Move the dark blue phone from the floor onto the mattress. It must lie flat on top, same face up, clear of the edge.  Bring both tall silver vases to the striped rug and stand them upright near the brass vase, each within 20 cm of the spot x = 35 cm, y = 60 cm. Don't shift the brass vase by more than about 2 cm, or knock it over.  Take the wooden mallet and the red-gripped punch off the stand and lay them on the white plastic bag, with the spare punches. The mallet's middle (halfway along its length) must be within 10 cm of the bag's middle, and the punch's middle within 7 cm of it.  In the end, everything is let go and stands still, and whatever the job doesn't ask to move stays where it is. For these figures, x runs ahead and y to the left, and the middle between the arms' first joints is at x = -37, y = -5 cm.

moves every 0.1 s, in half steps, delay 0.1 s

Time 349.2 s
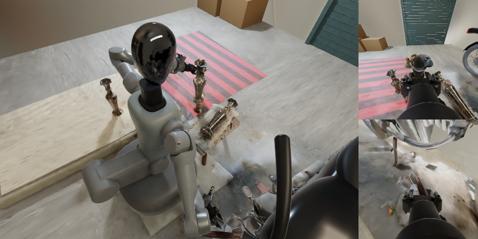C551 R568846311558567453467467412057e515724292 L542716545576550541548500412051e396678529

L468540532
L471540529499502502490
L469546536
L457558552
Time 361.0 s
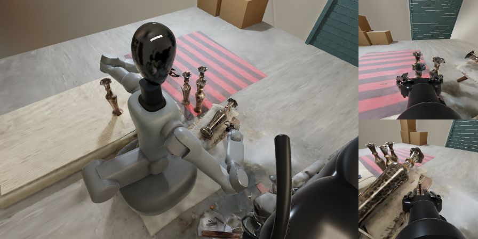C551 R604800477519563576597500476027e565728336 L500763602576551541547501412096e382684518

R503506510
R503506510
R500506508e509492510
R499506504e510490505
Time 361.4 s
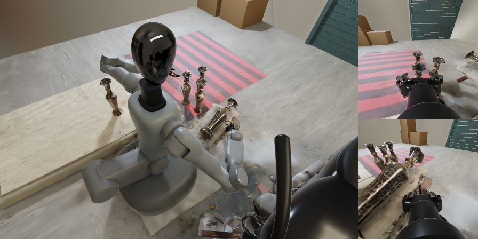C551 R605801479519562576597500476027e565729337 L500763602576551541547501412096e382684518

R498506499
R499506496
R499504496
R499504496
R499504496
R499504496
R499504496
R499504496
R499504498
R499504498
R499504498
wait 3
R499502498498500501473
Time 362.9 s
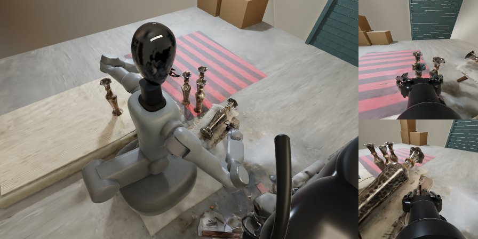C551 R605801479519562576597500476027e566728338 L500763602576551541547501412096e382684518

R499502498498500501473
R496502499498498501484
R495500504500498500492
R495500504500498500492
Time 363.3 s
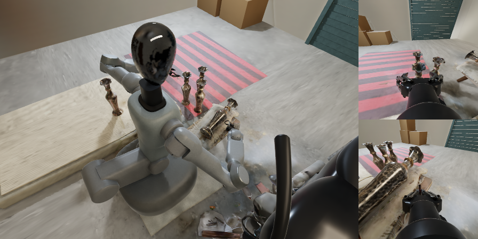C551 R605802479519563576597499476008e567728338 L500763602576551541547501412096e382684518

R496500501500498500492
R498462492500504500492
R498424484500510500492
R510396476503514497492
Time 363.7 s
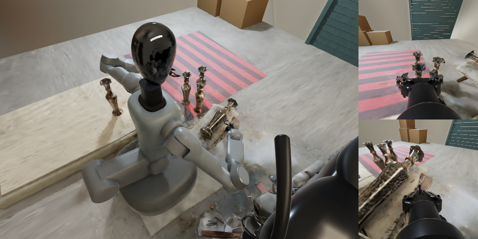C551 R604800476520565574597500474008e567727336 L500763602576551541547501412096e382684518

R516390470505516496492
R513432480505510496492e506468469
R510464499505504496492e509478489
R509488502
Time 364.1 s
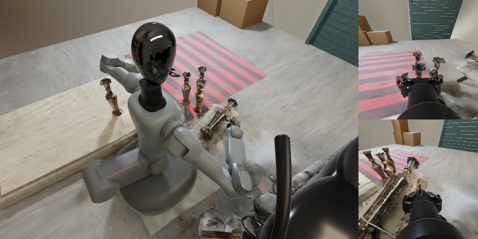C551 R605786471526564573594500466008e566722329 L500763602576551541547501412096e382684518

R505488505
R510484505
R510484505
R507486504
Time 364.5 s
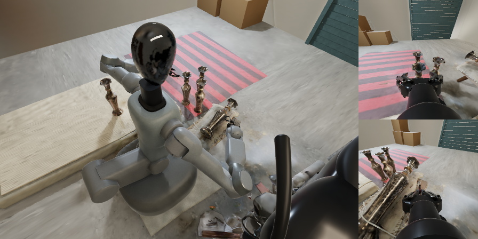C551 R605786471526564573594500466008e567721329 L500763602576551541547501412096e382684518

R505490503
R505494503
R502496501
hold
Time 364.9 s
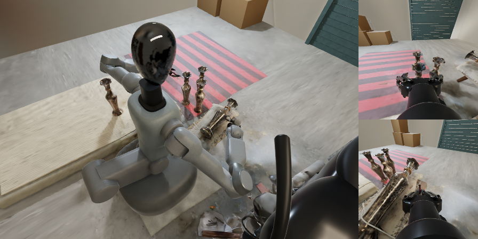C551 R605785472527563573594500466008e567721329 L500763602576551541547501412096e382684518

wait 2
R501506498e498502499
R505520490504508501492e490512493
R514544475507518504492e477522484
R514570454509526508492e464532477
